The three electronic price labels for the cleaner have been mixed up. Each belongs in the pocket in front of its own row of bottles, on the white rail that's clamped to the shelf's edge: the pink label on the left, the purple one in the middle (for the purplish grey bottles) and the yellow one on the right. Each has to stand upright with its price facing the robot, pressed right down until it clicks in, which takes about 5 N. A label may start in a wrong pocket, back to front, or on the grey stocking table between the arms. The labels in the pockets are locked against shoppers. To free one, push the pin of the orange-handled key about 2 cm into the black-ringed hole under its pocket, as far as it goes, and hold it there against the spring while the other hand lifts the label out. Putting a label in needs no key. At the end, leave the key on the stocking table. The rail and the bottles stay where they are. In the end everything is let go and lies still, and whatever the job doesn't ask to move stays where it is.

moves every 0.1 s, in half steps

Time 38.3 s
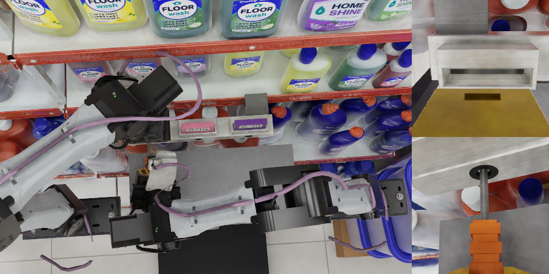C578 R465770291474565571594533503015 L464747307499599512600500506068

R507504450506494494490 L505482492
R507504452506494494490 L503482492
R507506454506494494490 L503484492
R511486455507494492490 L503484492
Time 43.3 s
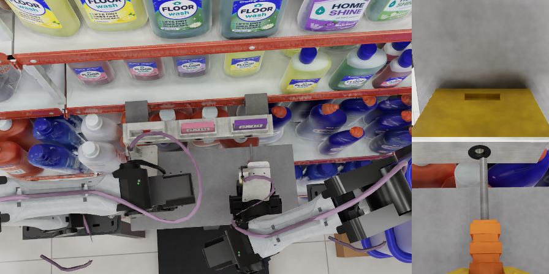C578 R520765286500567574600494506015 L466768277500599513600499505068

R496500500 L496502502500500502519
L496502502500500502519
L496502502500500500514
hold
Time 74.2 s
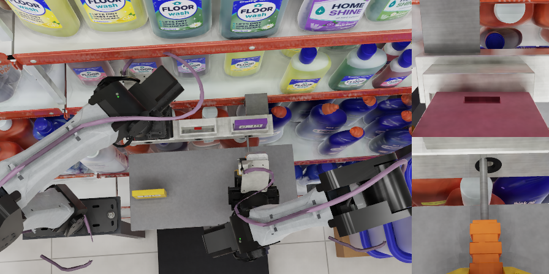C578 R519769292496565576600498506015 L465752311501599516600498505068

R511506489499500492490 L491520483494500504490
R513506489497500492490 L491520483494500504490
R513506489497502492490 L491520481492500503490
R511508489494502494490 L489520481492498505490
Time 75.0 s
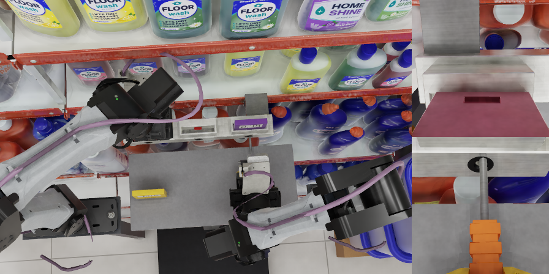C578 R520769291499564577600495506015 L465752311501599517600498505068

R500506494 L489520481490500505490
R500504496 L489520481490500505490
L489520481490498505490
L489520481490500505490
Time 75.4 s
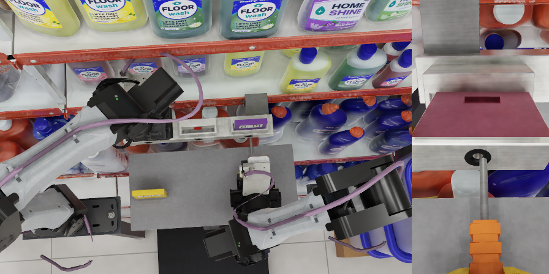C578 R521769290499565576600494506015 L465752311501599517600498505068

L489520481490500505490
L489520481490500505490
R496502502 L491512485490500505490
R496504502 L495504490490500505490
R496506504 L497496492490500505490
R496504504 L500492494492500503490
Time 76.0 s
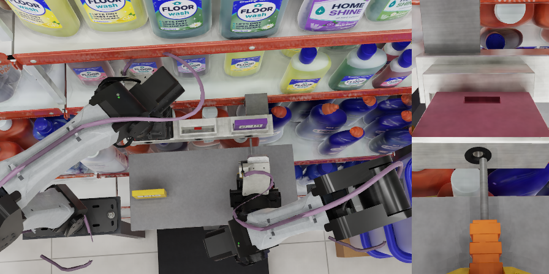C578 R521770290499565576600494506015 L465752311500599516600499505068

R496504506 L500488496492500501490
R495504510 L500488496494500502490
R497504514 L500486498
R497502518 L502486500
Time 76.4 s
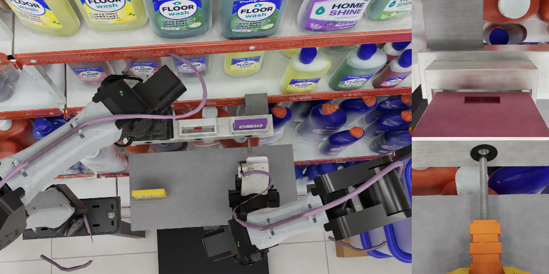C578 R520770291498566575600496506015 L465752310499599513600501505068

R501502522 L502486500
R503500518 L502486500
R503500514 L502486502
R501498510 L502490502
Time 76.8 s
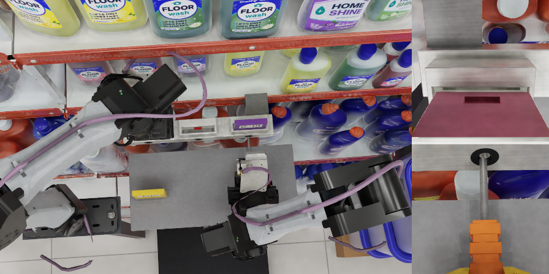C578 R520771292499566575600495506015 L465751310499599513600500505068

R501496510 L500494500
R503496510
R503496510
R501496510
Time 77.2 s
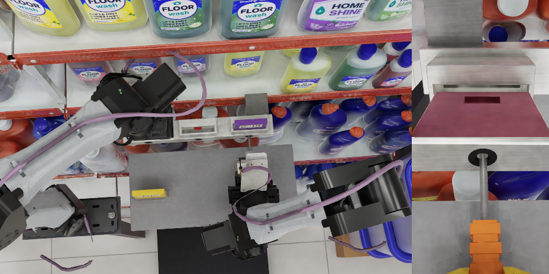C578 R520771292499566575600494506015 L465750310499599512600500505068

R497494508
R498494506
R498496504
R500496502
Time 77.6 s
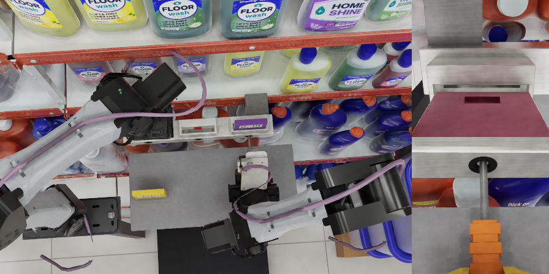C578 R520771293499565576600494506015 L465750310499599512600500505068

hold
hold
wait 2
R500498506
R499498512 L500502502
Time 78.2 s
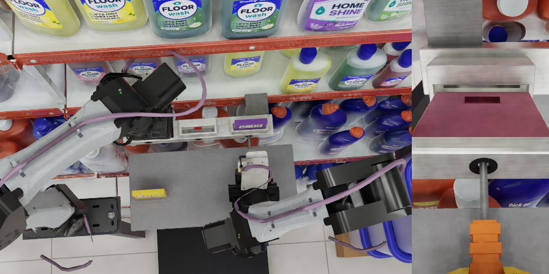C578 R520771293498566576600495507015 L465750310499599512600500505068

R499498518 L500504502
R501498522 L500506502
R501498516 L500506500
R501498518 L500508498
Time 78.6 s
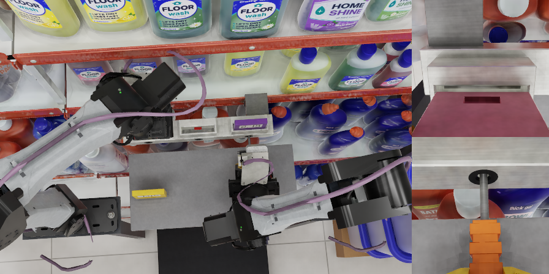C578 R520770296498566575600496507015 L465750310499599512600500505068

R501498520 L498510498
R501498520 L498512498
R501498516 L498514498
R499498514 L496518496
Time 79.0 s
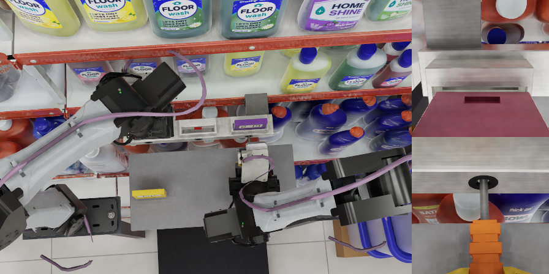C578 R520770296498567574600495508015 L465750310500599513600500505068

R499500514 L496522496
R499500514 L496524496
R499498514 L496520496
R499498514 L496516496
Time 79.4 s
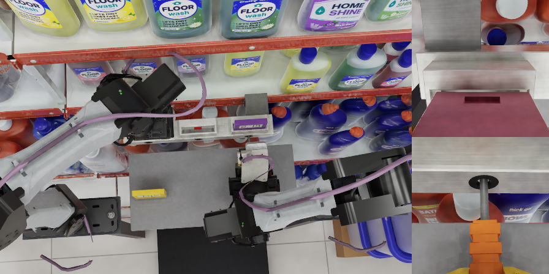C578 R520770296498567574600495508015 L465752310500599513600500505068

R499498514 L496514496
R499498514 L496514496
R499498514 L496514496
R499498514 L496510496
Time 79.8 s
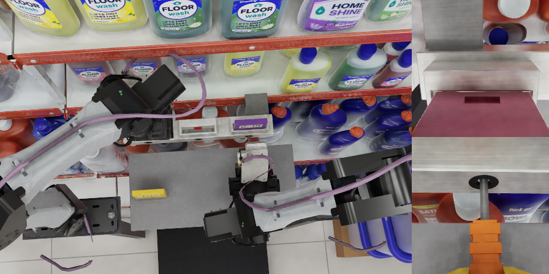C578 R520770296498567574600494508015 L465753310499599513600500505068

R499498514 L498506498
R499498514
R499498514
R499498514
R499498514
R499498514
R499498514
R499498514 L500508500
R499498514 L502512502
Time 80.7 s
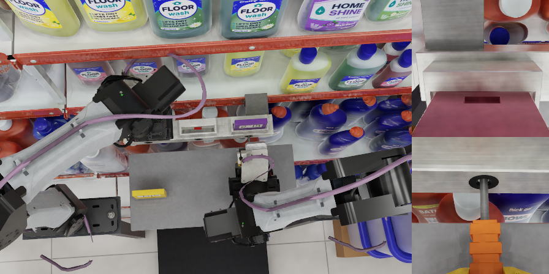C578 R520770296498567574600494508015 L465754310499599512600501505068

R499498514 L500520500
R499498514 L500522498498500500490
R499498514 L500520498
R499498514 L500516498
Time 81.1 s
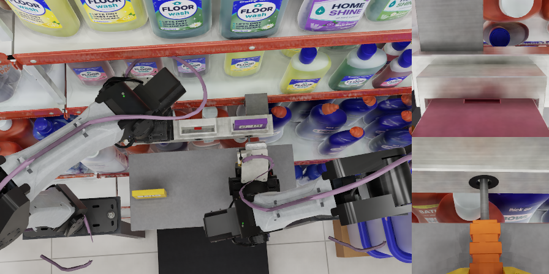C578 R520770296498567574600494508015 L465756310499599512600500505068

R499498514 L498518496
R499498514 L498518496496500502490
R499498514 L498520496
R499498514 L498520494
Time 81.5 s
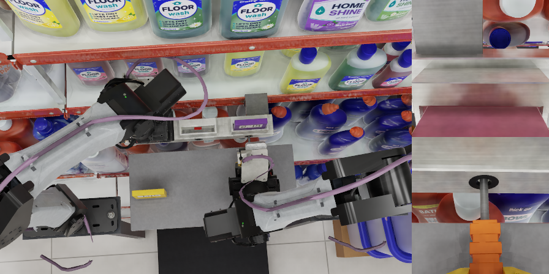C578 R520770296498567574600494508015 L465758310499599512600500505068

R499498514 L496516494
R499498514 L497516492
R499498514 L497516492
R499498514 L497516492
R499498514 L497516492
R499498514 L495516492
R499498514 L497516492
R499498514 L497516492
R499498514 L497516492
R499498514 L495516492
R499498514 L495516492
R499498514 L497516492
R499498514 L497516492
R499498514 L498506496498500502490
R499498514 L500496500500500500490
R499498514 L500496500500500500519
R499498514 L500496500500500500519
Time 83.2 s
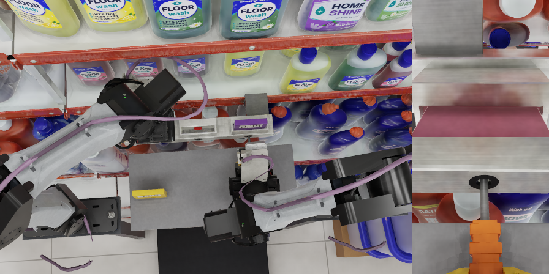C578 R520770296498567574600494508015 L465758310499599512600500505078

R499498514 L500496502500500500514
R499498514 L502496502
R499498514 L502496502
R499498514 L502496502
R499498514 L502496502
R499498514 L502496502
R499498514 L502474502
R499498514 L502452502
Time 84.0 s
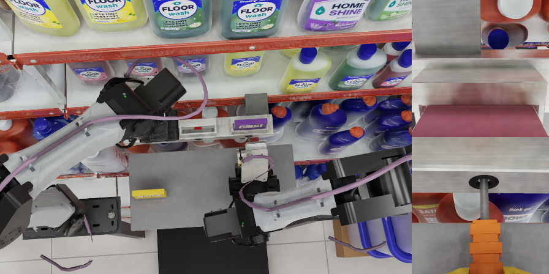C578 R520770296498567574600494508015 L465756311500599513600500505085

R499498514 L512440501
R499498514 L520442495
R499498514 L543462491
R499498514 L561480488494500506500
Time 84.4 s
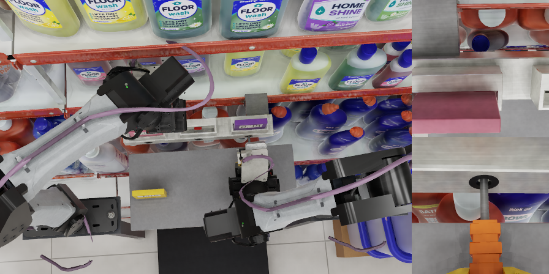C578 R520770296498567574600494508015 L471747313502599514600498504085

R499498514 L561494488494498506500
R499498514 L565498492494496504500
R499498514 L569496495496494504500
R499498514 L580496495496494502500
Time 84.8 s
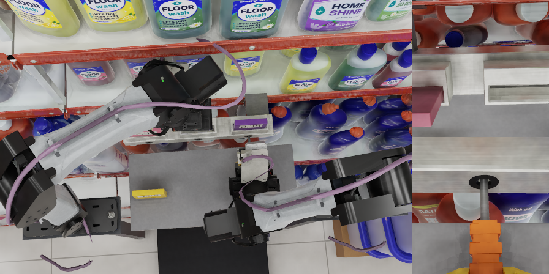C578 R520770296498567574600494508015 L484746313501599512600499503085

R499498514 L557500492496494502500
R499498514 L555500492496494502506
R499498514 L559500490496494504506
R499498514 L579498493496496504500
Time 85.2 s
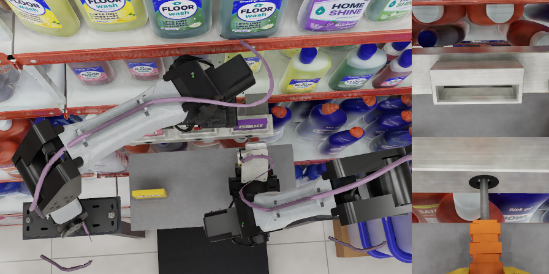C578 R520770296498567574600494508015 L495745314501599511600498504091

R499498514 L557502490496498504500
R499498514 L551504489494496504500
R499498514 L555502488494496506500
R499498514 L573500491494496504500
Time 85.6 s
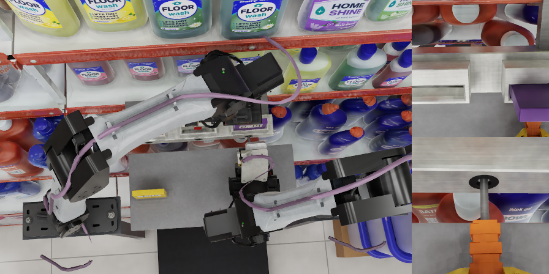C578 R520770296498567574600494508015 L507745315502599510600498504091

R499498514 L575510487494498506500
R499498514 L563516484493496508500
R499498514 L533514486495496508500
R499498514 L517520485495496508500
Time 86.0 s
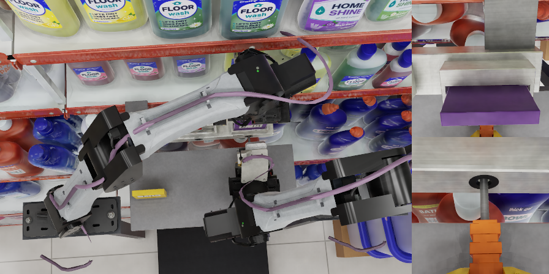C578 R520770296498567574600494508015 L518746315502600509600498504091

R499498514 L509522485495496508500
R499498514 L511528489498498506500
R499498514 L509534487
R499498514 L505538486
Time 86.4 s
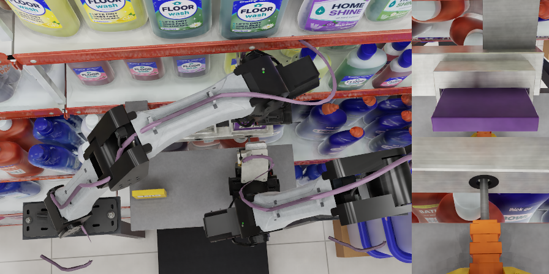C578 R520770296498567574600494508015 L519749315500600508600499505091

R499498514 L503542488
R499498514 L501540488
R499498514 L503534490
R499498514 L503530490
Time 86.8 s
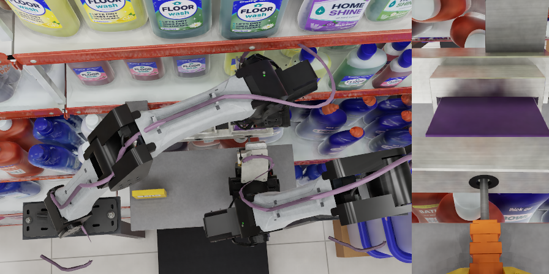C578 R520770296498567574600494508015 L519753315500600508600500505091

R499498514 L503530490
R499498514 L501532490
R499498514 L501530490
R499498514 L503522490
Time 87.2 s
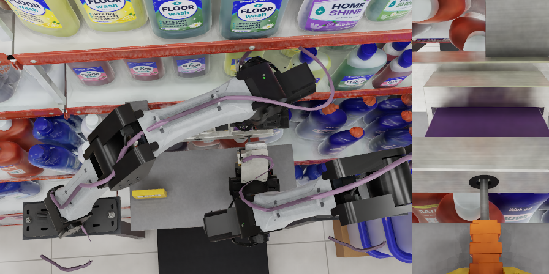C578 R520770296498567574600494508015 L519756315499600508600500505091

R499498514 L503516490
R499498514 L503512490
R499498514 L501512490
R499498514 L499512488
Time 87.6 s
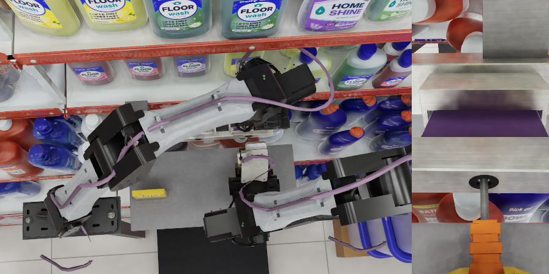C578 R520770296498567574600494508015 L519757315500600508600500505091

R499498514 L499510490
R499498514 L498506494
R499498514
R499498514
